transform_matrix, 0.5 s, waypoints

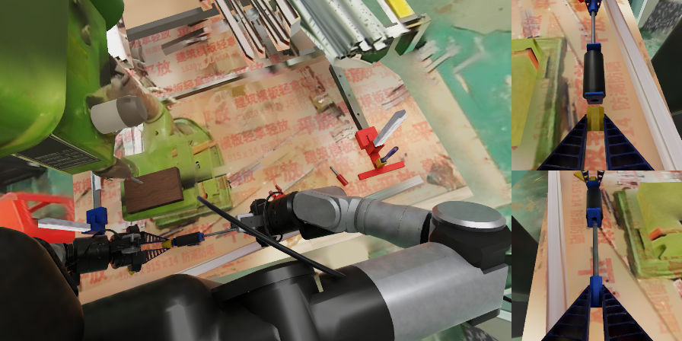R 179 -149 54, 10 75 -65, 99 -13 1, 16. L 206 80 52, -10 -75 -66, -99 13 0, 22. Camera 74 -247 843, 31 1 -95, -31 -94 -11
right matrix: 0.074 0.992 0.102 0.179 0.651 -0.126 0.749 -0.149 0.756 0.011 -0.655 0.054; gripper: 0.016
left matrix: -0.083 -0.992 -0.096 0.206 -0.651 0.127 -0.749 0.080 0.755 0.000 -0.656 0.052; gripper: 0.022

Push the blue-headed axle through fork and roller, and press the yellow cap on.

right matrix: 0.076 0.992 0.101 0.178 0.649 -0.127 0.750 -0.148 0.757 0.009 -0.654 0.054; gripper: 0.000
left matrix: -0.091 -0.991 -0.099 0.205 -0.650 0.135 -0.748 0.072 0.755 -0.004 -0.656 0.053; gripper: 0.000
